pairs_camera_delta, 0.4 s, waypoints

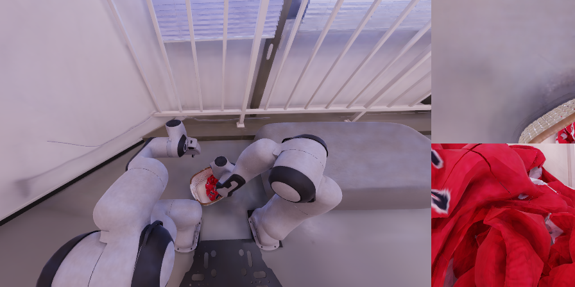R 23 261 893, -2 58 81, -48 -72 50, 33. L -192 80 782, 2 63 78, 100 -1 -1, 78. Camera 978, -1 -63 -78

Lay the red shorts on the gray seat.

R: position x=+0 y=+2 z=+3 rotation rx=+0.0 ry=+1.1 rz=+1.7 grip=+1
